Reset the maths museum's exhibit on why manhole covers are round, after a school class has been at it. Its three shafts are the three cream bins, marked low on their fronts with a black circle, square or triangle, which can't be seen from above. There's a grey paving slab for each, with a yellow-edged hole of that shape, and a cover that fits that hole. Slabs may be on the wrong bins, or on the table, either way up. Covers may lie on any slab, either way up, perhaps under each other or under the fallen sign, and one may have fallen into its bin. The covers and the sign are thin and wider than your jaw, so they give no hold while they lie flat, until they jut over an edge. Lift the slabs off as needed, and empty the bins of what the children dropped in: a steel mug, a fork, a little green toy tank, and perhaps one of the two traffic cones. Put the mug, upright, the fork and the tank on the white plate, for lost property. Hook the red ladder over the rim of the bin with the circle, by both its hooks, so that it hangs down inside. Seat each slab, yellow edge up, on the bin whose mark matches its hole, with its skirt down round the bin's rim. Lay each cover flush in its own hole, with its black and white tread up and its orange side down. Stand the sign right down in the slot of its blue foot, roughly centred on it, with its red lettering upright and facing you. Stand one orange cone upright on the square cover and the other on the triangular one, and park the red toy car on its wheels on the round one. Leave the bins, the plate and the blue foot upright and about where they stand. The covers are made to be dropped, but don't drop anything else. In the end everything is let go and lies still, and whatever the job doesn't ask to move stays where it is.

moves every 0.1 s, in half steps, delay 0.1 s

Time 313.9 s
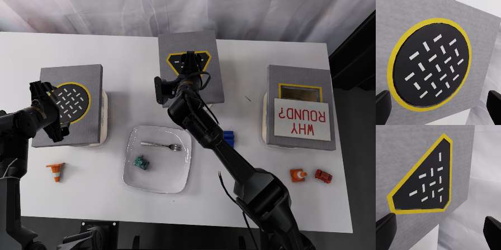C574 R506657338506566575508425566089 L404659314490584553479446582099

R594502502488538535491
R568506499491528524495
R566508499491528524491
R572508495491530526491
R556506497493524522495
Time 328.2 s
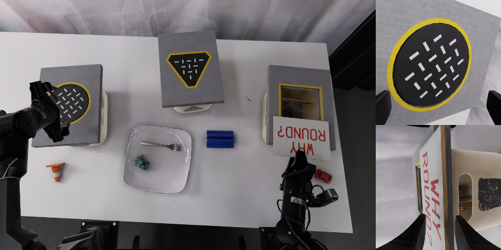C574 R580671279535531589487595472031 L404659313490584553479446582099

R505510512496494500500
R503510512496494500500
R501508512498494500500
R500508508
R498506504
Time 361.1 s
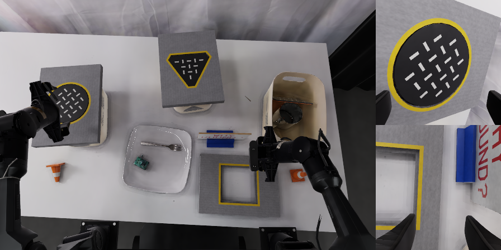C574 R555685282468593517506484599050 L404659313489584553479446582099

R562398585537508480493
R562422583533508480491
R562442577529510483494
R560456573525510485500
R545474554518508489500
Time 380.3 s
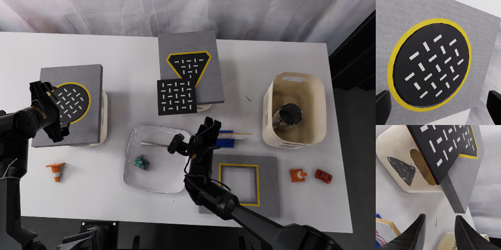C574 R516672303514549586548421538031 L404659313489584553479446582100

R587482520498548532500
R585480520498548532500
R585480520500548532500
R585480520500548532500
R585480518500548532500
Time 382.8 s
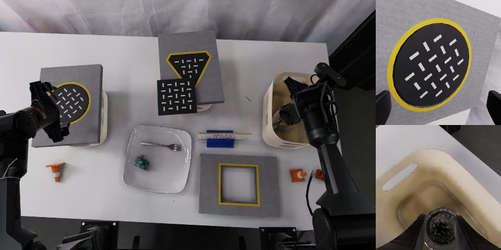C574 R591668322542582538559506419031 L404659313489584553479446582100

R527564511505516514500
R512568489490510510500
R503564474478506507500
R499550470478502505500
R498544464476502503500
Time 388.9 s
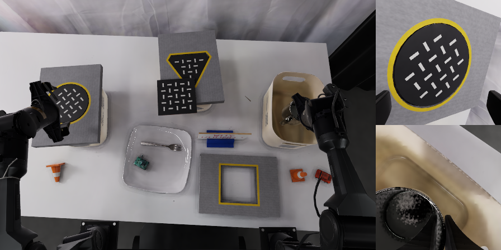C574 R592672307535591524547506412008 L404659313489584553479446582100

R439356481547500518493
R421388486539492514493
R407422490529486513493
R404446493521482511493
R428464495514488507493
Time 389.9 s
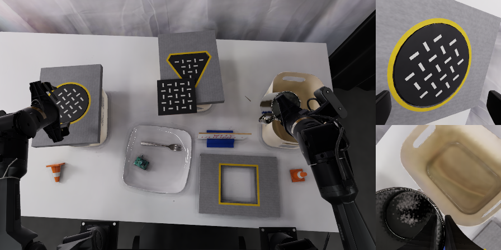C574 R564651301519584551561530427008 L404659313489584553479446582100

R424480492508476494493
R413482488508472492493
R431484489508478496493
R433486487506480496493
R425488486506478496493
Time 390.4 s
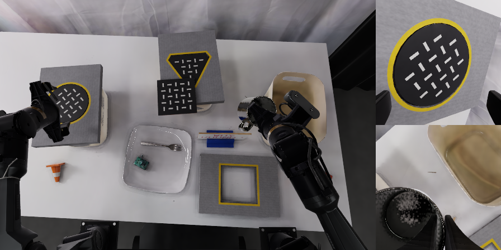C574 R550651298515582555573528438008 L404659313489584553479446582100

R413488484508476494493
R431488489506480496493
R431494489506480496493
R425500490506478494493
R413502486506474494493
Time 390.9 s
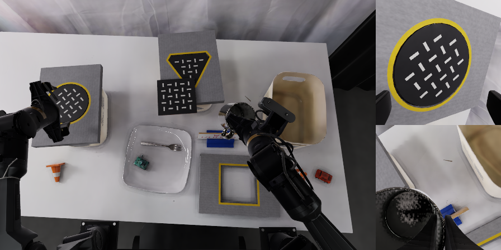C574 R536651295510580559583526450008 L404659313489584553479446582100

R429500489506478496493
R430504491506476498493
R422508492506472498493
R411514490506468496493
R407522486504464494493
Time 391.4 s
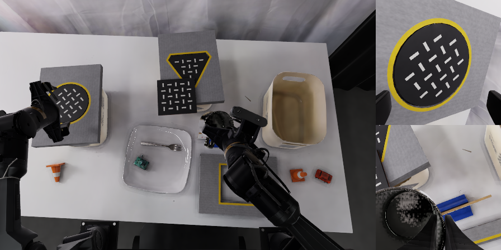C574 R522655291504580560591522465008 L404659313489584553479446582100

R409528484502462494493
R421526486500464494493
R423530484496462492493
R423536482494460492493
R431530483494466494493
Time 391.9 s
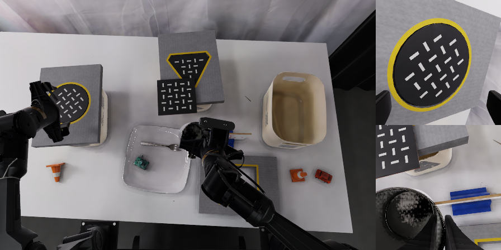C574 R509664287497582558598514486007 L404659313489584553479446582100

R429534481492464496493
R425540480490462494493
R435530483490468496493
R433532481490468496493
R429536479488464497493
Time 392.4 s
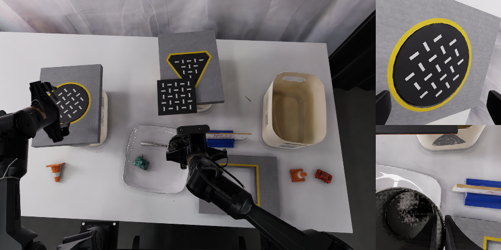C574 R500675283492587548600505507007 L404659313489584553479446582100

R437526485490470498493
R439534483490468496493
R439540481490468496493
R443538483490470498493
R449536486492476500493
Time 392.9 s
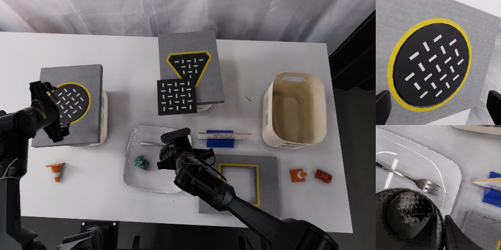C574 R492686279491592538596499526007 L404659313489584553479446582100

R458528492496484504493
R462522496498488506494
R466518496498490506494
R472512495498492506493
R476510495500494506493
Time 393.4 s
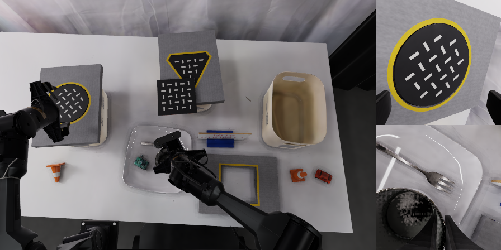C574 R489693278490594534594498533007 L404659313489584553479446582100

R478508495500496506494
R480508495500498506493
R482508497500498506494
R482510497500498506494
R482508497502498506494
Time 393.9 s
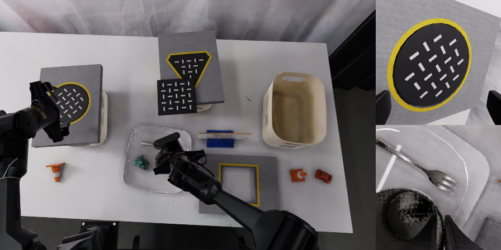C574 R489697278490594533594498534007 L404659313489584553479446582100

R482502497502498506494
R482494499502498506494
R484492499502498506493
R484494499502498506494
R484494499502498506494
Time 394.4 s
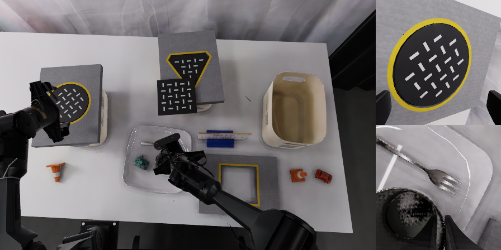C574 R488698278489594533594499534007 L404659313489584553479446582100

R486494499
R490494498
R496496500
R496496500
R498496500
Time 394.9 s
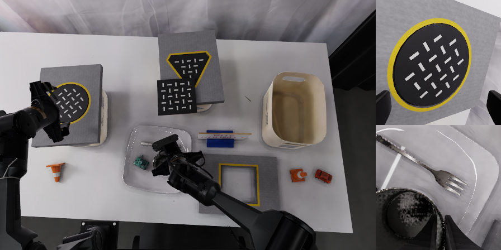C574 R487697277487593534594500535007 L404659313489584553479446582100

R498496502
R498496502
R498496500
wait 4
R500498500500500500520
R500498500500500500520
R500500500500500500515
hold
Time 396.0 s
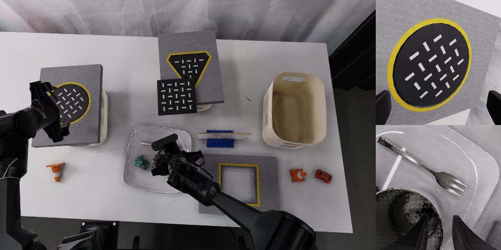C574 R486697278486593534594501535026 L404659313489584553479446582100

hold
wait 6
R504478498
R506454496
R514430493498498498500
R519418489496496498500
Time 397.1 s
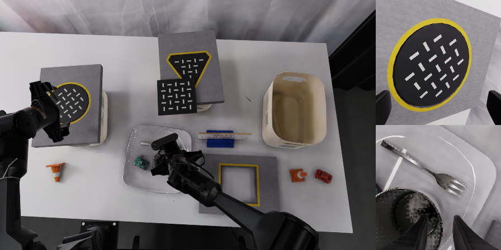C574 R486691278485593535594502535026 L404659313489584553479446582100

R547438488492484496514
R574462490488474495514
R570484495490474494507
R578506492490472492510
R582516490490468492509
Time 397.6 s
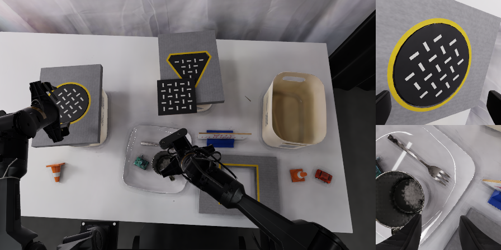C574 R497682276482594528588502548044 L404659313489584553479446582100

R574516490490470494505
R572518493492468498508
R574520492494468500508
R562520495496472502500
R564522495498472502508
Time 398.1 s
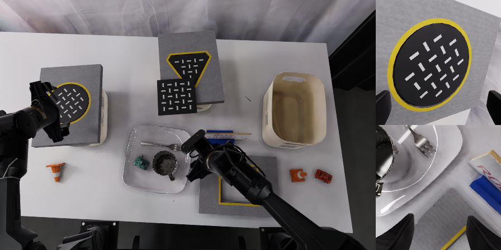C574 R513685274479596519576504565056 L404659313489584553479446582100

R570524495498468504508
R558520495498474502500
R562522493500472502505
R568524493500470504505
R554520493500476504500
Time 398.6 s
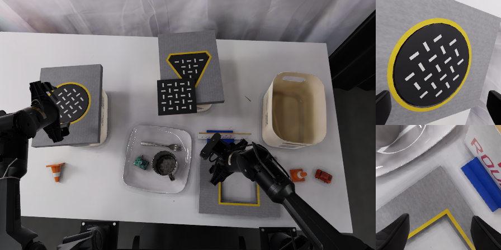C574 R527689273475596513562505578068 L404659313489584553479446582100

R556522493502474504500
R562524493502472506500
R570530495504464506500
R564530497504462506500
R546524498504470504500
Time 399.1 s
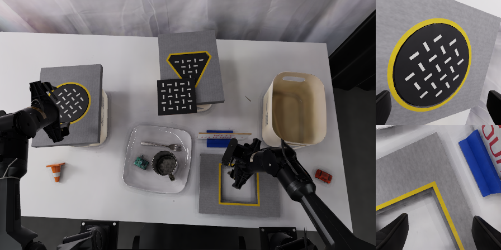C574 R540694272470595509544505590069 L404659313489584553479446582100

R534522502504472504500
R528526503504472504500
R526528505502472504500
R518522501500480504500
R514520503500482502500
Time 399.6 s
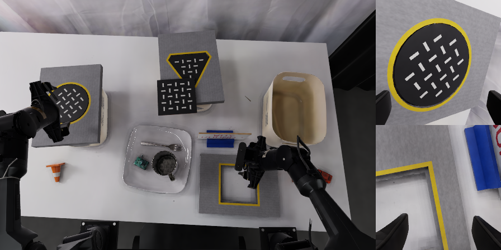C574 R547697274466594507526502597069 L404659313489584553479446582100

R510518504500482502500
R510520506500480502500
R508518508500480504500
R506516510500480504500
R505514514500480504500
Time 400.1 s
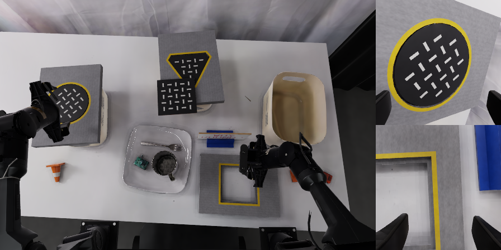C574 R549700275465594504512500599069 L404659313489584553479446582100

R502510510500488504500
R502506506500494502500
hold
hold
hold
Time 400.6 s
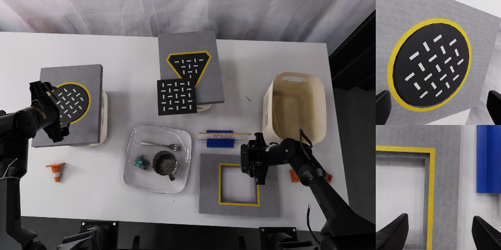C574 R549701276464593503507499600069 L404659313489584553479446582100

R500520500
R500534500
R500532500
R500534498
R500532496
R500530494
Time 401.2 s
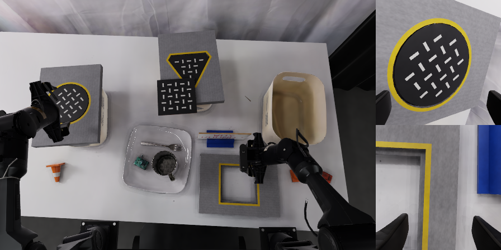C574 R549707277464593504507498600069 L404659313489584553479446582100

R500522492
R500520492
R502520492
R502524492
R500524492
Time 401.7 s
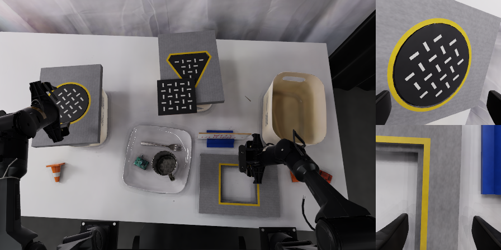C574 R549710278464593504506498600069 L404659313489584553479446582100

R500522492
R500514492
R500510492
R500508492
R500506490
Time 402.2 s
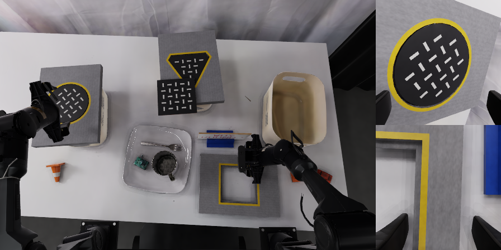C574 R549712278464593504507498600069 L404659313489584553479446582100

R502506490
R500506490
R500504494
R500504496
hold
hold
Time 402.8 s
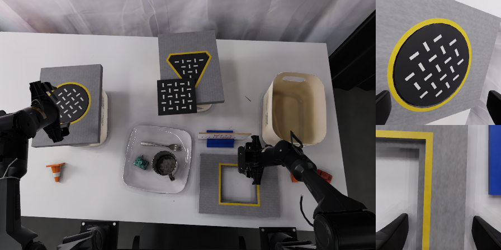C574 R549713277464593503507500600069 L404659313489584553479446582100

hold
hold
hold
R500500500500500500460
R500500500500500500460
R500500500500500500460
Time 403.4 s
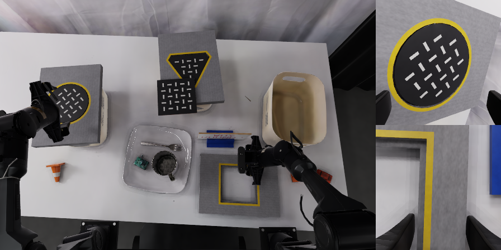C574 R549713277464593503507500600045 L404659313489584553479446582100

R500500500500500500460
R500500500500500500460
R500500500500500500460
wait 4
R500480500
R500462500
R504438498
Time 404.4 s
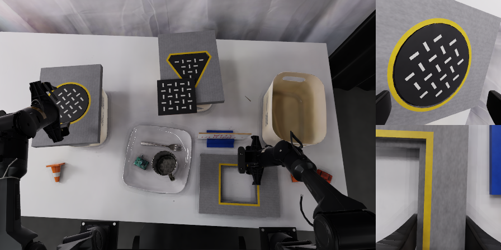C574 R549712276464593503507500600045 L404659313489584553479446582100

R506420498502500502490
R518396495508500504490
R530380491512502503490
R538364496514512503490
R540360504514520501490
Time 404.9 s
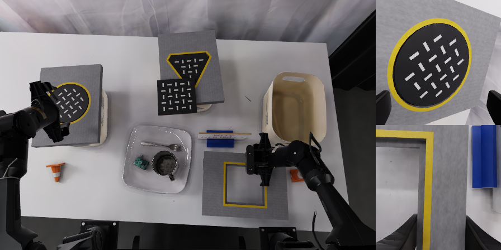C574 R553693276462592510509493599045 L404659313489584553479446582100

R539378520508532500490
R535396530504542500490
R538422534500548500490
R540438532500550500490
R543452528500552500490
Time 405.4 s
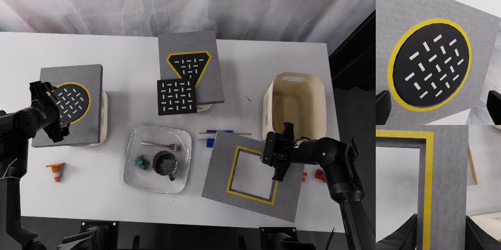C574 R559675282465591523535490593045 L404659313489584553479446582100

R547460528500552498490
R551462530500552498490
R558464533500552498490
R562466537500552500490
R566472539498552500490
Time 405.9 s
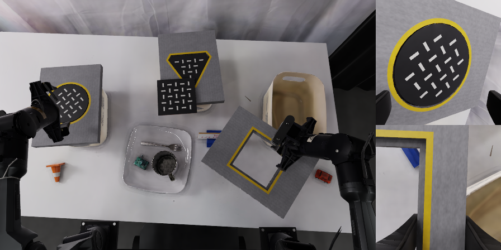C574 R568669288475591532565491575045 L404659313489584553479446582100

R568474541498552500490
R572476541498552500490
R572478541498552502490
R574478541498552502490
R574478539500552502490
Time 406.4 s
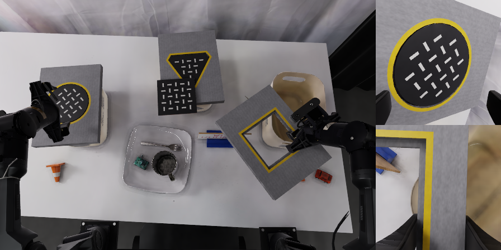C574 R581667296486592536587495549045 L404659313489584553479446582100

R574480539502552502490
R576482540502552502490
R576484542504552502490
R578484542504552502490
R576486540504550504490
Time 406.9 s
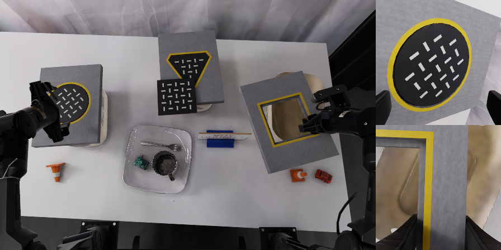C574 R594667304496593537599498516045 L404659313489584553479446582100

R558484531504536502490
R549490526504532500490
R545496522502528500490
R545498520500528500490
R539494516502522500490
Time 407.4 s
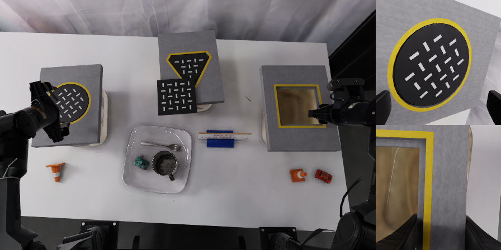C574 R602669309501593536600501494045 L404659313489584553479446582100

R527496511502514498490
R518498507504508498490
R514500507504506496490
R514502507504506496490
R514504507504506496490
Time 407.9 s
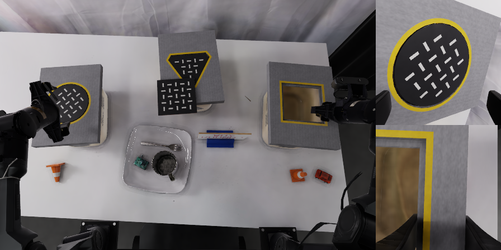C574 R605672310502594535599502489045 L404659313489584553479446582100

R512506507504506498490
R512504507504506498490
R512498507506504496490
R512492505506504496490
R512488505506504496490
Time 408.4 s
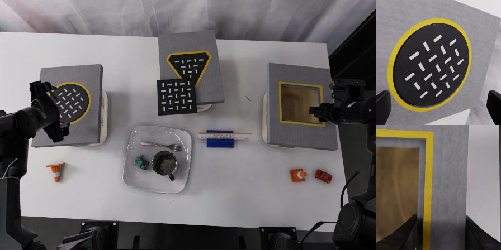C574 R605675310502594534599502487045 L404659313489584553479446582100

R510486506506504496490
R510486506506504496490
R510486506504504496490
R508486504
R506488504
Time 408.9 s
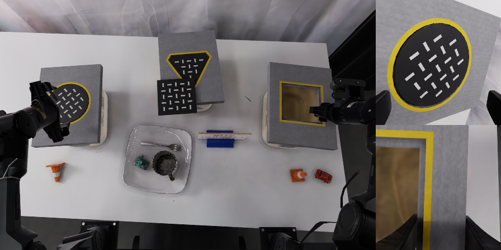C574 R606675311503594535599502486045 L404659313489584553479446582100

R504488504
R502490504
R502492502
R500494500
hold
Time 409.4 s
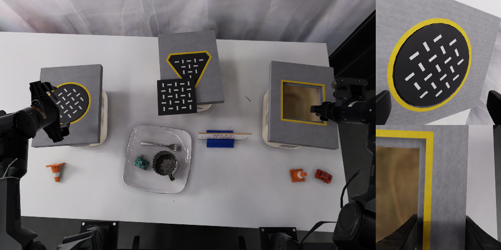C574 R606674311504593536599501486045 L404659313489584553479446582100

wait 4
R500510500
R500518500
R500518500
R500524500
R500526500
